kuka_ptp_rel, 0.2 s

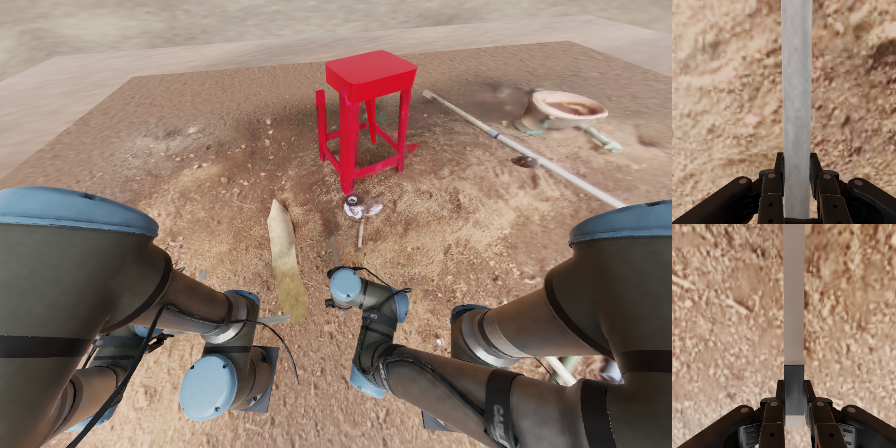R joints -15 -97 -141 -30 88 62, 234 10 26, 6 0 -100, 22 -97 1, 19. L joints 5 -87 -150 -30 91 -5, 102 627 41, -1 9 -100, 99 17 0, 25. Camera 87 5 794, 55 6 -83, 6 -100 -3

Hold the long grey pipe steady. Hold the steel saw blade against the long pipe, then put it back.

R: PTP_REL {A1 2.50, A2 4.42, A3 1.92, A4 -7.15, A5 0.91, A6 -4.21}
R: GRIP(0.0)
L: GRIP(0.4)
